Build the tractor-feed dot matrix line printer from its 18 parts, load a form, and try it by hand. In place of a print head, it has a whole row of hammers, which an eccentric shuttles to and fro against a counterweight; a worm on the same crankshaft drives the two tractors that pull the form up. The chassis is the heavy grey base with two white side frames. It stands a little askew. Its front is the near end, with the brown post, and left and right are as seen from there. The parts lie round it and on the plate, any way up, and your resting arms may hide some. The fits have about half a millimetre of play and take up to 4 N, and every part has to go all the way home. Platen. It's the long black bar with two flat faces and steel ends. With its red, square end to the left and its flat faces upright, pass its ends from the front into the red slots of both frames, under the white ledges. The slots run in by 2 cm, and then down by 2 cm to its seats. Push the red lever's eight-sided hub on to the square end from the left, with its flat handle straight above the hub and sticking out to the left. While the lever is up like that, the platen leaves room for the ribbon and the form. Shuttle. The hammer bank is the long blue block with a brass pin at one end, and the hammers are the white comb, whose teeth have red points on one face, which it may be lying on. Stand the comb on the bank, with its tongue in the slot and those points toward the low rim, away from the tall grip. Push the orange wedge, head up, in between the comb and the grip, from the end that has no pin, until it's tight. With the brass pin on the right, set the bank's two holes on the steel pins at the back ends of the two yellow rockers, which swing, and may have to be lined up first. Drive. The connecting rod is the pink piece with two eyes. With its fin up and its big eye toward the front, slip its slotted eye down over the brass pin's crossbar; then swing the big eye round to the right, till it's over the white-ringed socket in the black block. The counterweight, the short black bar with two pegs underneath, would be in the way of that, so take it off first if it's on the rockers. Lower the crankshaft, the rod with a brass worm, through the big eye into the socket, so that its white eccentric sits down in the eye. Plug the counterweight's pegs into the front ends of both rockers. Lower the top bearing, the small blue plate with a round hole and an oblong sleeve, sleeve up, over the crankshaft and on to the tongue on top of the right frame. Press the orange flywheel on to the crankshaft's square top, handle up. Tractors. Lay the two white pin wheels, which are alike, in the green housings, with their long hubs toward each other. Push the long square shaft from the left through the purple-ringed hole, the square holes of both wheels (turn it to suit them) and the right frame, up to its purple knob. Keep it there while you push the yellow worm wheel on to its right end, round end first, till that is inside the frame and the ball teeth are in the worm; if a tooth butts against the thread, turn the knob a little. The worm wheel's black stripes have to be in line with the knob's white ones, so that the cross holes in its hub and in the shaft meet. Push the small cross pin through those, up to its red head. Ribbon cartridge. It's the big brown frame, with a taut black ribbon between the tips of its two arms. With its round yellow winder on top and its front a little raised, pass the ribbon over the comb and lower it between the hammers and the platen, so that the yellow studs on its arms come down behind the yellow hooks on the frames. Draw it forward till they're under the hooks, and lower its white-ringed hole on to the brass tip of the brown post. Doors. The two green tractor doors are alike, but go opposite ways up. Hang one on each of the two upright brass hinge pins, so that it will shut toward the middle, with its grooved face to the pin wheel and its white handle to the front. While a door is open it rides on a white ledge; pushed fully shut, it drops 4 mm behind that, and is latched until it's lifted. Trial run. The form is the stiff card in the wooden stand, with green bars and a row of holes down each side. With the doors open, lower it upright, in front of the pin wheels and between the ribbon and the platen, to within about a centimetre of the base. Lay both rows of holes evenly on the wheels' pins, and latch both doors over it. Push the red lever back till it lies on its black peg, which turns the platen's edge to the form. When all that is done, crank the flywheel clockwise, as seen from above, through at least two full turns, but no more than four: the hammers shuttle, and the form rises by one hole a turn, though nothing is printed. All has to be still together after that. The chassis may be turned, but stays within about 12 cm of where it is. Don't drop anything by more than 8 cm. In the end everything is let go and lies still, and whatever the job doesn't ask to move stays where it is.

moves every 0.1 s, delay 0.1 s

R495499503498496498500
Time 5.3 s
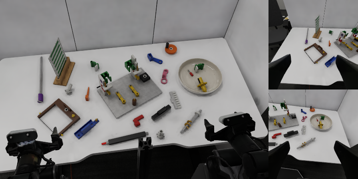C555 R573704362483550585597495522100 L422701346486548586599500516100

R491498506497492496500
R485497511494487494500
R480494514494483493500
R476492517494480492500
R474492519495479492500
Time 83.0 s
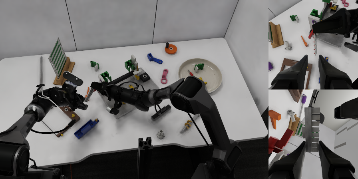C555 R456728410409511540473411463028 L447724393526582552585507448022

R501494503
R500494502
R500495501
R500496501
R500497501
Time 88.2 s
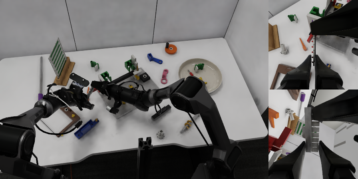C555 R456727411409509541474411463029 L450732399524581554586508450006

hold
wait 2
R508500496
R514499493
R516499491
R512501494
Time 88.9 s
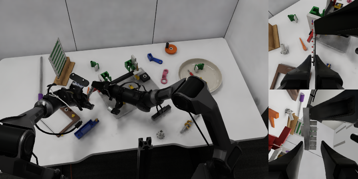C555 R458725409409508541475411463038 L450732399524581554586508450006

R511502496
R510502496
R511503496
R510503496
R510503496
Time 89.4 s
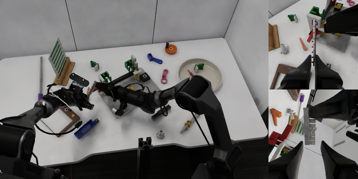C555 R462725408409508542475410463038 L450732399524581554586508450006

R510502496
R508502496
R505503497
R503503498
R502503498
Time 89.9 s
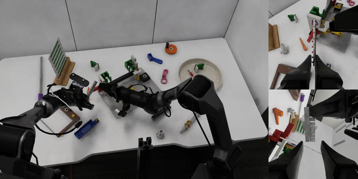C555 R465724407410508542475410464038 L450732399524581554586508450006

R502503498
R502504498
R502503499
R501502499
hold
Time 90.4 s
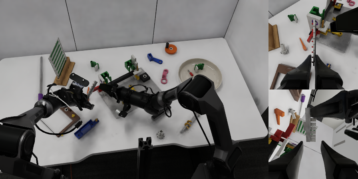C555 R465725407410509542475410463038 L450732399524581554586508450006

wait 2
R509494499497501500500 L497507493496502502495
R519487499494503500500 L495514486493504504495
R525481506488507501500 L491522475488507506495
R526480513483510501500 L489529466484509508495
R518489512485508500500 L492522473487507507495
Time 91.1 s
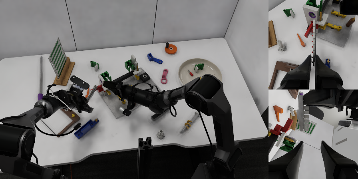C555 R471719407411510544475408469038 L449736395523585547584507446006

R519491514484509501500 L490521471487507508495
R522490515482510501500 L487522468486507508495
R519492513485509501500 L489519471487506507495
R521490514483511502500 L487519468486506507495
R524489514481512503500 L484519466484506508495
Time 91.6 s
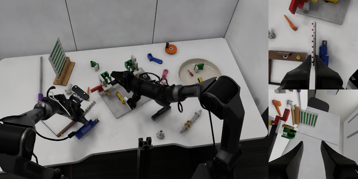C555 R478713411416516551474404488038 L446744385519593531577506436006

R529486515478514504500 L483518465484506508495
R532484515478515506500 L484516467485505508495
R533484513478516506500 L489510478490503505495
R533485511478516507500 L493506487494501503495
R533486508478516507500 L496503493497500502495
